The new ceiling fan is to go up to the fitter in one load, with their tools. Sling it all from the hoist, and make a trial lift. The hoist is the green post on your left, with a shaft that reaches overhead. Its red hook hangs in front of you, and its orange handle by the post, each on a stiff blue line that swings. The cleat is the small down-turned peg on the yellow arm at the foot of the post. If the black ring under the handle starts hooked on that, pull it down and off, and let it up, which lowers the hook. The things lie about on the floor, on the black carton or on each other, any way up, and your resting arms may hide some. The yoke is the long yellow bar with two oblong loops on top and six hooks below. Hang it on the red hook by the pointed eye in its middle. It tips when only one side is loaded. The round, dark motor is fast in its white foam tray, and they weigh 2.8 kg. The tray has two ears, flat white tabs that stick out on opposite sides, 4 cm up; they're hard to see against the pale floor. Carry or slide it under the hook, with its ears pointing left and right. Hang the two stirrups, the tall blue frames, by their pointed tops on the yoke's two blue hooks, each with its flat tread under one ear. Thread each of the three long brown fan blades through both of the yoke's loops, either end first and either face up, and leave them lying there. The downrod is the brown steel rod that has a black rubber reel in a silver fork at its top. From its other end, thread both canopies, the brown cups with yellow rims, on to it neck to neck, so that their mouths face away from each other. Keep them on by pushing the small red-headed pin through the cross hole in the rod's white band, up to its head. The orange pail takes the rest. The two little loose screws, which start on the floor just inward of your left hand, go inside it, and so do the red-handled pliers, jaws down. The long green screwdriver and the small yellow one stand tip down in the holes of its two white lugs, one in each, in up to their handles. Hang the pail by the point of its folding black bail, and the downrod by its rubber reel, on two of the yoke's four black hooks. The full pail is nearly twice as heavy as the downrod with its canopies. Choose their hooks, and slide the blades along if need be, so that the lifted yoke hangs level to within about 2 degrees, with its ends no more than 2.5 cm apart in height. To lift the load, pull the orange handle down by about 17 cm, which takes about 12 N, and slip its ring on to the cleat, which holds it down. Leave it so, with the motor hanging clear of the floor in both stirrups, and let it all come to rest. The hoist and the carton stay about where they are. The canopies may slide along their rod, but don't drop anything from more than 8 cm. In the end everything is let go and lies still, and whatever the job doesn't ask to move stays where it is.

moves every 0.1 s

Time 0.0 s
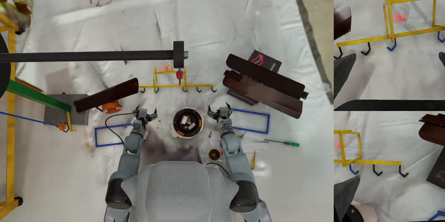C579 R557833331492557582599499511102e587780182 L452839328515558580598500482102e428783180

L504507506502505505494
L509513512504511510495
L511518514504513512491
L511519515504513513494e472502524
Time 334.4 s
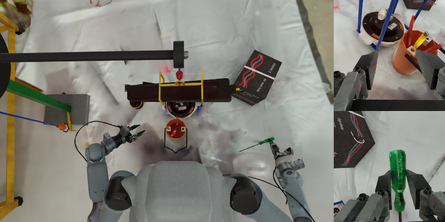C579 R638857277494573569543564436021e620733169 L445830292571550550568471432049e415771171

R472487505509491498490
R467486503509489498490
R470488502507491499490
R471488503508491498490
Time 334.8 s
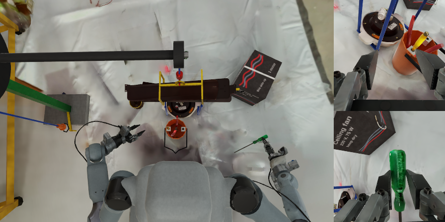C579 R625851279486563577554570453021e618733167 L445830292571550550568471432049e415771171

R467486504510490498490
R470488502508492499490
R471488503508491498490
R468485504509489497490
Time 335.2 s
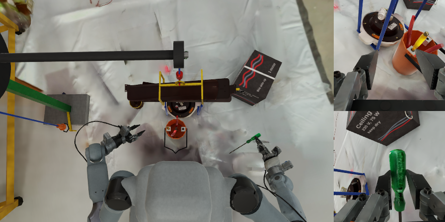C579 R615846281479554581562572468021e617733166 L445830292571550550568471432049e415771171

R471488503508491498490e494506495
R471487504508491499490e493508495
R468485505509491498490
R472486506509492498490
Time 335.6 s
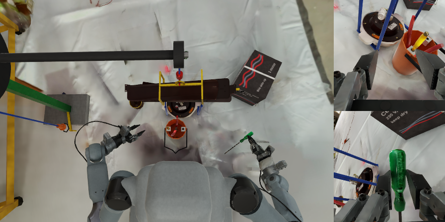C579 R601840282468544584569572488021e615736165 L445830292571550550568471432049e415771171

R470487505509491499490
R468486505509489498490
R472488504508491498490
R472486505509491498490
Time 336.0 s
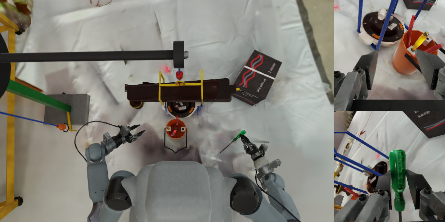C579 R589835284458535584572570507021e615738166 L445830292571550550568471432049e415771171

R468485505510490498490
R471486504508491499490
R471486504508491498490
R468485505510490497490e496511502
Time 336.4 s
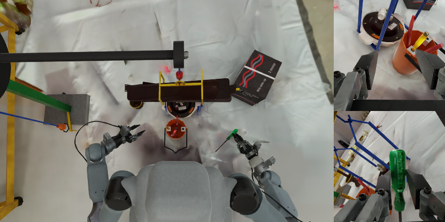C579 R577829285448527581572565525021e615740167 L445830292571550550568471432049e415771171

R471486505509491499490e496511502
R472486505508491499490
R468485504509490497490
R471485505509491498490
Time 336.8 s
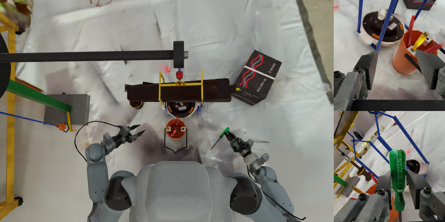C579 R565824287438519576570558542021e615744169 L445830292571550550568471432049e415771171

R471485504509491499490
R469485505510490498490
R471486504508491498490
R471485505508490498490
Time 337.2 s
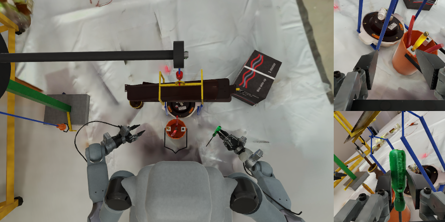C579 R554819288430513570566551556021e615748172 L445830292571550550568471432049e415771171

R468484504510489498490e498514509
R472485505509491498490e496514507
R472486505509492498490
R468484504510490498490
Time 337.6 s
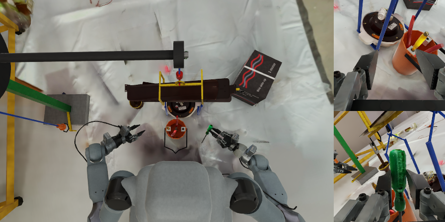C579 R543814290421508561559540570021e614753175 L445830292571550550568471432049e415771171

R472484504509491499490
R472485504509491498490
R468485504509489497490
R471484504508491498490
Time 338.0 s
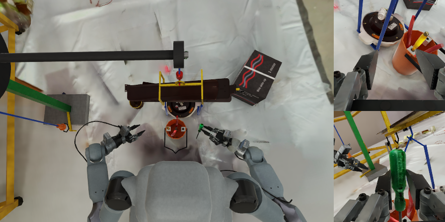C579 R530809291414504550549528582021e615758181 L445830292571550550568471432049e415771171

R472484504509491498490
R469485503510490498490
R472485504509491499490
R471485503508490498490
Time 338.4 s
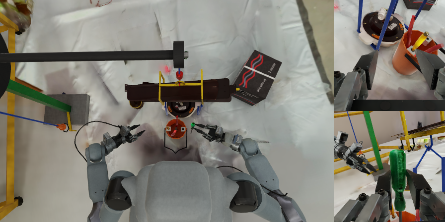C579 R517803292407502537537514592021e614764188 L445830292571550550568471432049e415771171

R471486503508490498490
R473485504509492499490e492517517
R484492502505495499490e493511509
R487497502504496499490
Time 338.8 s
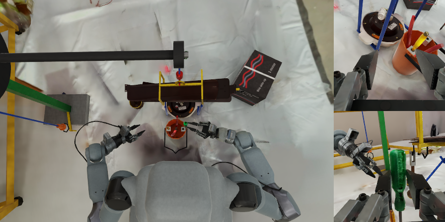C579 R508799293404501528528504596021e612769194 L445830292571550550568471432049e415771171

R486501502504495499490
R487501502503496499490
R495505502
R499507501
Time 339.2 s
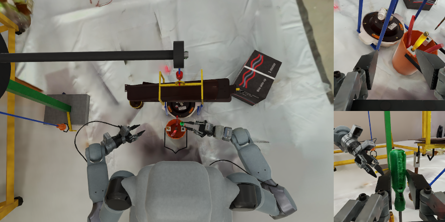C579 R504800294403501524524500597021e610772198 L445830292571550550568471432049e415771171

R500509501
R500508501
R500508501
R500508501
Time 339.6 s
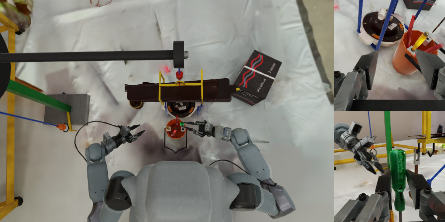C579 R504803294403501524524500597021e609773198 L445830292571550550568471432049e415771171

R500505501
R501502501
hold
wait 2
R500504501
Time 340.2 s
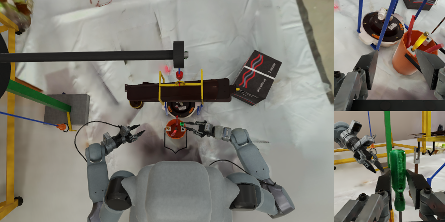C579 R504804294403501524524500597021e609774198 L445830292571550550568471432049e415771171

R499507501
R499506500
R499505500
R498506500
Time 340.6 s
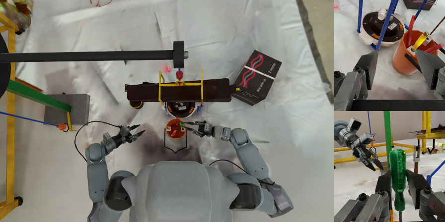C579 R504806294403501524524500597021e608775199 L445830292571550550568471432049e415771171

R498506500
R499505500
R500505500
R500503500
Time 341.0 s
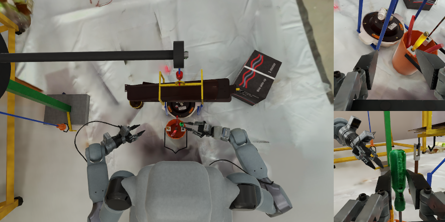C579 R504808294403501524524500597021e607775199 L445830292571550550568471432049e415771171

hold
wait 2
R500502500
R499504500
R499505499
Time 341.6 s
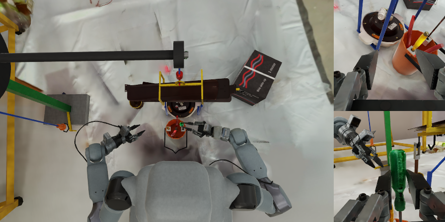C579 R503809294403501524524500597021e607776199 L445830292571550550568471432049e415771171

R500504499
R500505500
R500507500
R500508500
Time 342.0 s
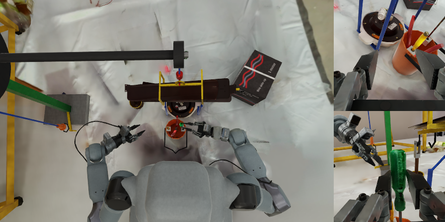C579 R503812294403501524524500597021e606777200 L445830292571550550568471432049e415771171

R500508500
R500504500
hold
hold
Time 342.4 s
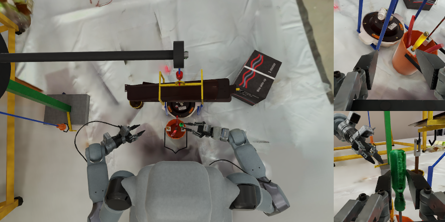C579 R503813294403501524524500597021e605777200 L445830292571550550568471432049e415771171

hold
R501514500
R501528500
R501537501
R502537501
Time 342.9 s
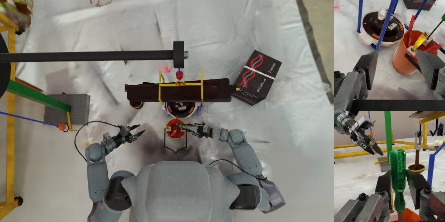C579 R503821294403501523523500597021e602780202 L445830292571550550568471432049e415771171

R502536501
R502533501e479514505
R502523501e481512502
R502518502
